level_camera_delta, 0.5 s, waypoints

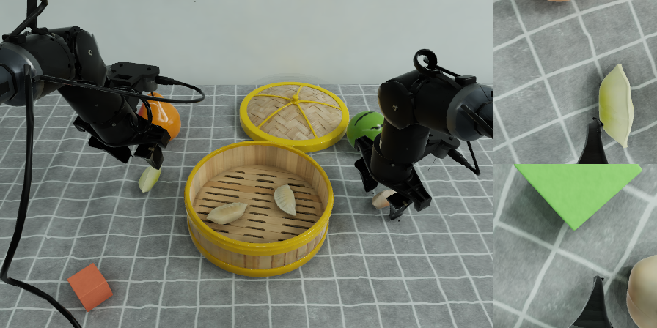R 223 486 445, 13 99 9, 44 3 -90, 55. L -164 429 482, 16 95 27, 94 -6 -34, 54. Camera 503, 0 68 73, 100 0 0

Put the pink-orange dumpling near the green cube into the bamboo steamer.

R500500500500500500501 L496499502500499500501
